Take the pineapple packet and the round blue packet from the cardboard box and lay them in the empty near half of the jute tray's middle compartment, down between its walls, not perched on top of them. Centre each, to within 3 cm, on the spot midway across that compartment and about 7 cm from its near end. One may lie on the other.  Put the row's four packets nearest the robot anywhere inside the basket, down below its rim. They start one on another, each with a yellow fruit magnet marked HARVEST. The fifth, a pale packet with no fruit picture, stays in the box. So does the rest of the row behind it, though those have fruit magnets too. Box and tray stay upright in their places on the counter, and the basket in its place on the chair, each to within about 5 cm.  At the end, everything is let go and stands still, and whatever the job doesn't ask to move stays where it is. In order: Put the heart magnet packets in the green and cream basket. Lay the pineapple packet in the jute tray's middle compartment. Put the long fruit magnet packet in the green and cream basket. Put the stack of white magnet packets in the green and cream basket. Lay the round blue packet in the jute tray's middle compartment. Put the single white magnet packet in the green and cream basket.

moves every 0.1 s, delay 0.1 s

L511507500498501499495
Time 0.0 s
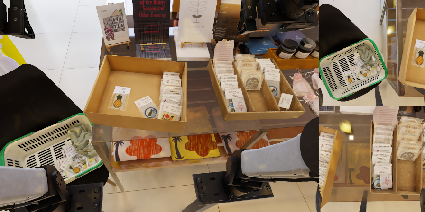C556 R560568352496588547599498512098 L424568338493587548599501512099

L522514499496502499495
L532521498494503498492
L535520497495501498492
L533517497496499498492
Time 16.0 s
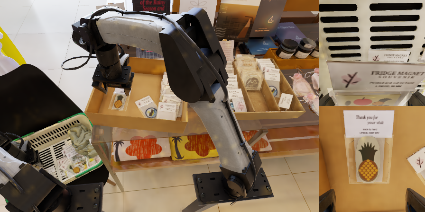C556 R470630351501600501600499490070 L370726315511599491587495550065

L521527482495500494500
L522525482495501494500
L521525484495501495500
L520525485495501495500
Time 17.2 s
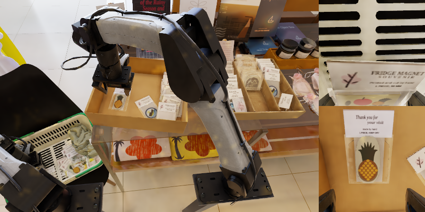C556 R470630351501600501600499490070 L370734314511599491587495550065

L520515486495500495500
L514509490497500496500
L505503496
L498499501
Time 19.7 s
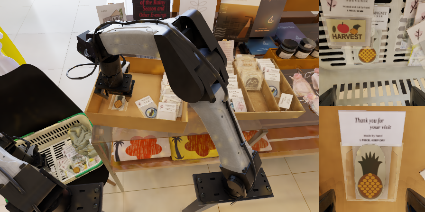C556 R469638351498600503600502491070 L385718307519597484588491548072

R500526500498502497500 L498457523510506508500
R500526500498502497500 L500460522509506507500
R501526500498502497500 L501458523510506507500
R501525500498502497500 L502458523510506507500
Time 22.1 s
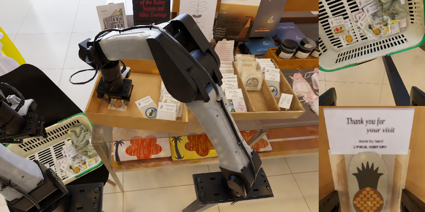C556 R469645351500600502599500489060 L406649318500600504598499521072

R505473500 L525453508506504500500
R508457500 L528445512508504501500
R510441499 L528442515509504501500
R513429498 L533446513509504500500
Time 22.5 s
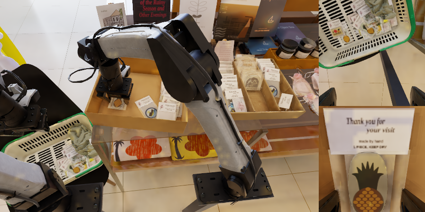C556 R469641351502600500599498489060 L413635320499600508599500514072

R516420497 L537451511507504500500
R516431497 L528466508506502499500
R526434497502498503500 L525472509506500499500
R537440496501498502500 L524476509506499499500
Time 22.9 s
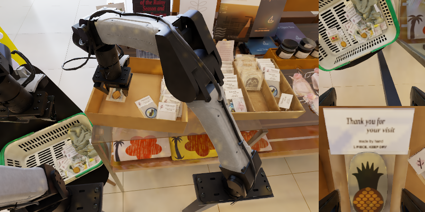C556 R470630351503600500599497488058 L421626321499599510600500509072

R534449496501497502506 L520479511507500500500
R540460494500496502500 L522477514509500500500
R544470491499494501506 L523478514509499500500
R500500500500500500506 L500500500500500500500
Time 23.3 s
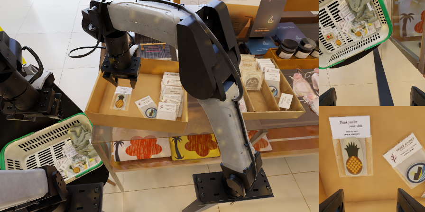C556 R481622351504600498599496488052 L429622322501599510600499507072

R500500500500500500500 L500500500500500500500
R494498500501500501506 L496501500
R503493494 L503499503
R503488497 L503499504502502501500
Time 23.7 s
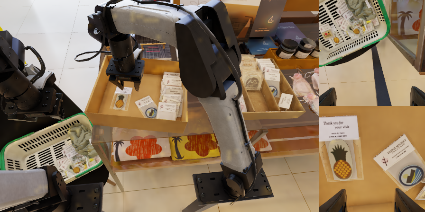C556 R481625352506600497599494487046 L428622321501600508600498509072

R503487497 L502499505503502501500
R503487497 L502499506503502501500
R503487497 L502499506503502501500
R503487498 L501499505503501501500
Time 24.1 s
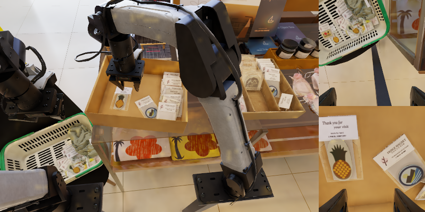C556 R481626352506600497599493487046 L429622321501600508600498508072

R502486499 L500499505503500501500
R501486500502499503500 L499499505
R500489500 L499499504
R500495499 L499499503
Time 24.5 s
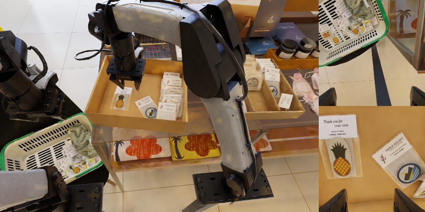C556 R481622352504600499599496487046 L429622321501600508600498507072

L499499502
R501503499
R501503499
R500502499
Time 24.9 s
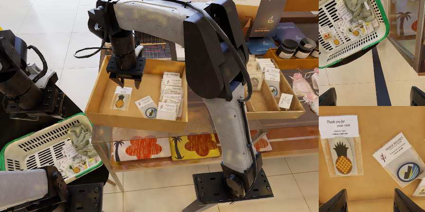C556 R481622352504600499599496487046 L429622322501600509600499507072

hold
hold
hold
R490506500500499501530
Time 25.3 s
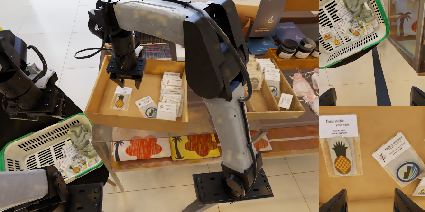C556 R482622351504600499599496488046 L429622322501600510600499507072

R482511500501499501530
R482512500501499502516
R478516502
R477518505502500503500
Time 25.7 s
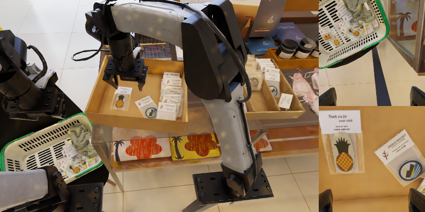C556 R480623350504600499599496490076 L429622322501600510600499507072

R477519506502501503500
R477517506502501503500
R479515506502502503500
R481514506502502503500
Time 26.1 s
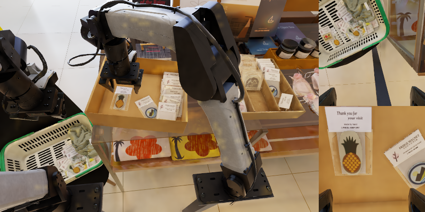C556 R476626350503600500600497492076 L429622322501600510600499507072

R483514506502503502500
R483515506502503502500
R483516506501503502500
R485514506501503502500
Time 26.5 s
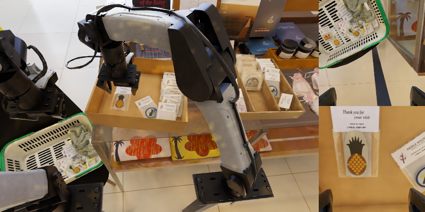C556 R474628349503600500600497492076 L429622322501600510600499507072

R487510507502503502500
R488508506502503503500
R488507506502503502500
R489507505501503502500
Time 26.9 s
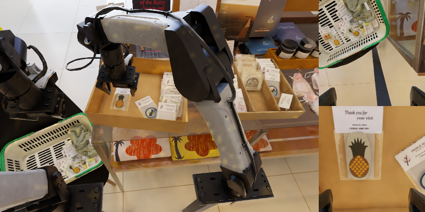C556 R474629350503600500600497492076 L429622322501600510600499507072

R489507505501503502500
R491507504
R494505503
R496502501
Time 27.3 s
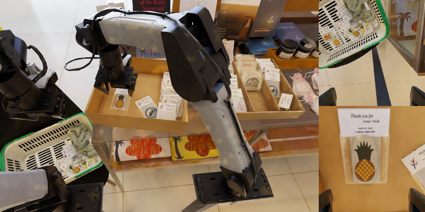C556 R471631351502600501599498490076 L429622322501600510600499507072

R498500501
hold
hold
hold
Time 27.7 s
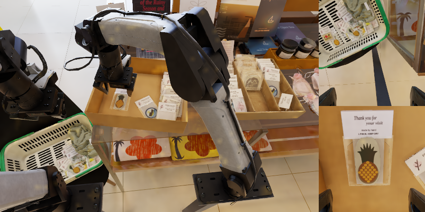C556 R471631351501600502599499489076 L429622322501600510600499507072

hold
R498511500
R496523500
R497529500
R500532498
R503528496
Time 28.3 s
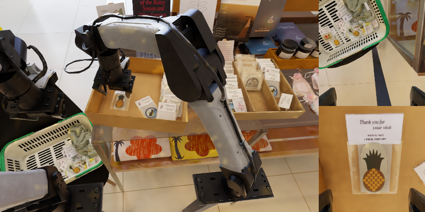C556 R469636352500600502599500490076 L429622322501600510600499507072

R503524497
R503519497
R504517496
R505515495
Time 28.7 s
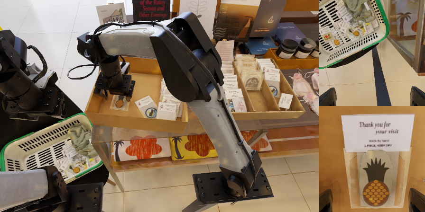C556 R468641353499600503599501490076 L429622322501600510600499507072

R505515494
R506514494
R506513494498500498500
R507512494498500497500
